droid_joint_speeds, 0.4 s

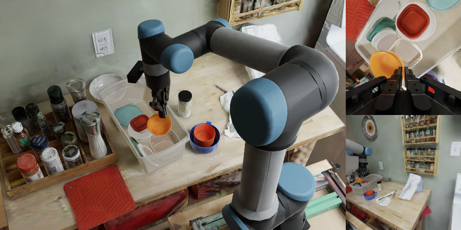R joints -168 -85 108 -98 -87 -39, 387 235 184, -27 0 -96, 75 -63 -21, 5. Camera -400 508 1201, 58 -23 -78, -36 -93 0

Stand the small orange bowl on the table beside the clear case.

[-0.20, 0.07, -0.04, -0.14, 0.14, 0.50, 1.00]
